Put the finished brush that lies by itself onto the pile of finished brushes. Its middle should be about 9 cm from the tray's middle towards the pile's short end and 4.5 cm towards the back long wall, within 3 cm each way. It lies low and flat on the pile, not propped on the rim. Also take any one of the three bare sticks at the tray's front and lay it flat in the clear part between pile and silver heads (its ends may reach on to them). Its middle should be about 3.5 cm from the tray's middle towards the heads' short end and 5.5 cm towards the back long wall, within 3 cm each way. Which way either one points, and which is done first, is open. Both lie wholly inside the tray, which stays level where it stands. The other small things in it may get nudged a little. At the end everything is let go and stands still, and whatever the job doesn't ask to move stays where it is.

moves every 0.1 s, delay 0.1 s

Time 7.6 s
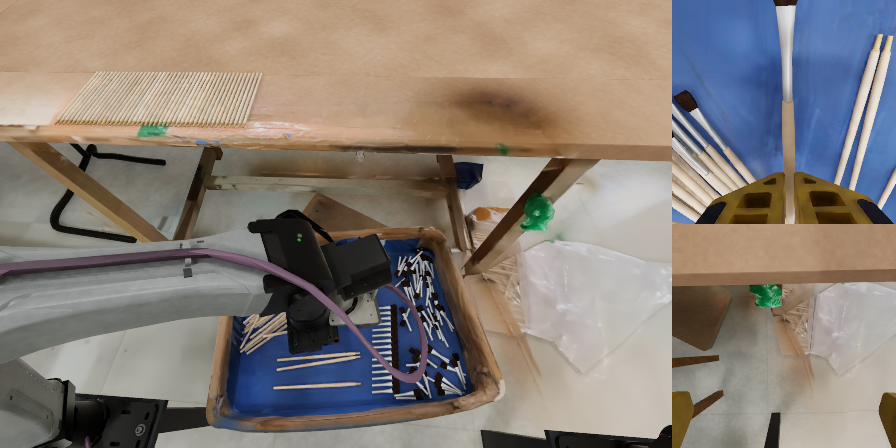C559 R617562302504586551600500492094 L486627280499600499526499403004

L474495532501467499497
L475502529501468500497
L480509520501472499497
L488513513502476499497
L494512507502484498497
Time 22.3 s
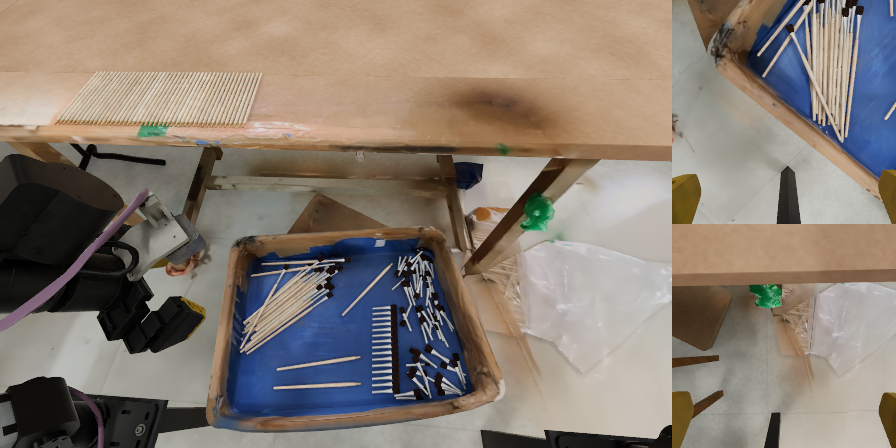C559 R617562302504586551600500492094 L446596283530591528568500426093

L501498500
hold
hold
hold
hold
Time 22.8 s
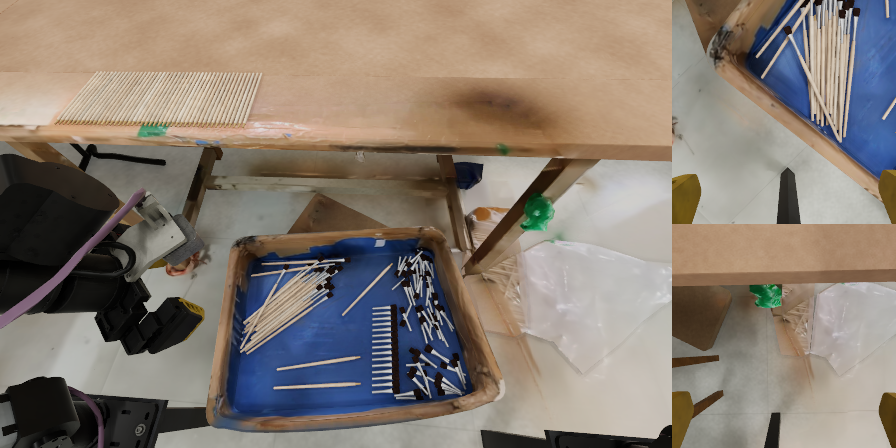C559 R617562302504586551600500492094 L446596283531591528567500426093

hold
hold
hold
hold
hold
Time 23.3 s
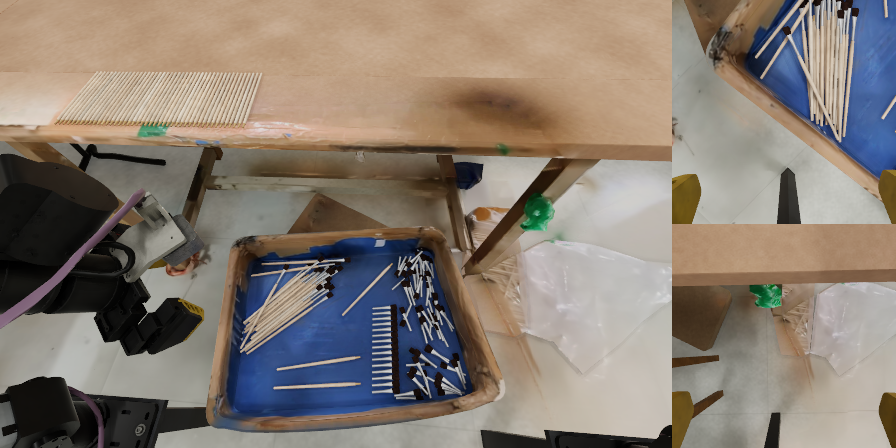C559 R617562302504586551600500492094 L446596283531591528567500426093

hold
hold
hold
hold
hold
